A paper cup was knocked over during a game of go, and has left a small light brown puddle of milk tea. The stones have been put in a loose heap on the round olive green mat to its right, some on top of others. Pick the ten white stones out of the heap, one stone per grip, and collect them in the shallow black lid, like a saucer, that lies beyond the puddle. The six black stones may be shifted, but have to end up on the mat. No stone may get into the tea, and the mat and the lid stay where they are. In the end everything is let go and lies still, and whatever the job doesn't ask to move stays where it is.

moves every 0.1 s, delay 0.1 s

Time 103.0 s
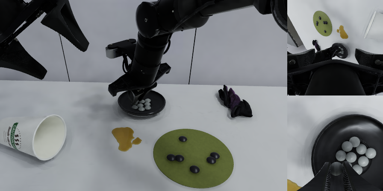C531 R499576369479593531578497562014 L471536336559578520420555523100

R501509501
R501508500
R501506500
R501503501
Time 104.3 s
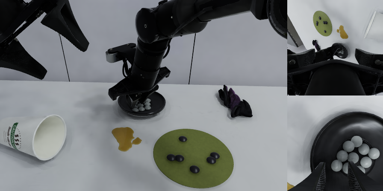C531 R499578369479593531578497562027 L471536336559578520420555523100

R507455490
R509453486
R511459483
R511471481
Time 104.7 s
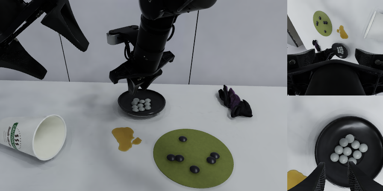C531 R500566367479592532579497562027 L471536336559578520420555523100

R511478481
R510482482
R508484483
R505488488
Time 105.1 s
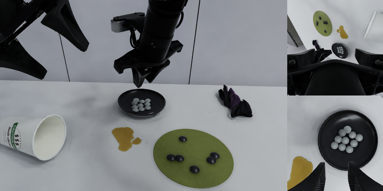C531 R504559362479593531579497562027 L471536336559578520420555523100

R502492492
R501495495
R500496495
R500496496
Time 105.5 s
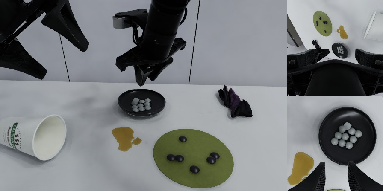C531 R505558361479593531579497561027 L471536336559578520420555523100

R500496496
R500496496
R500498497
R499499498
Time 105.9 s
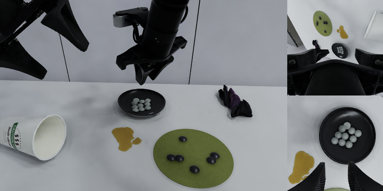C531 R505557361479593531579497562027 L471536336559578520420555523100

hold
hold
hold
hold
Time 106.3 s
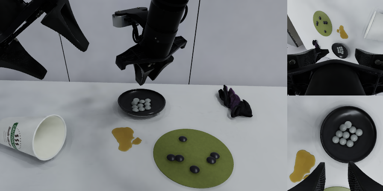C531 R505557360479593531579497562027 L471536336559578520420555523100

hold
hold
hold
hold
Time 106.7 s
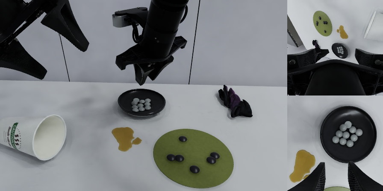C531 R505557360479593531579497562027 L471536336559578520420555523100

hold
hold
hold
hold
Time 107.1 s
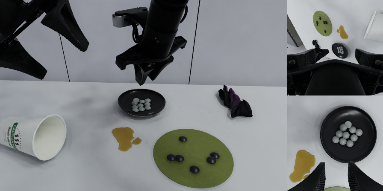C531 R505557360479593531579497562027 L471536336559578520420555523100

hold
hold
hold
hold
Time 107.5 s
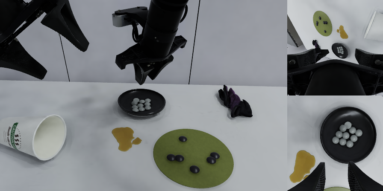C531 R504557360479593531579497562027 L471536336559578520420555523100

done
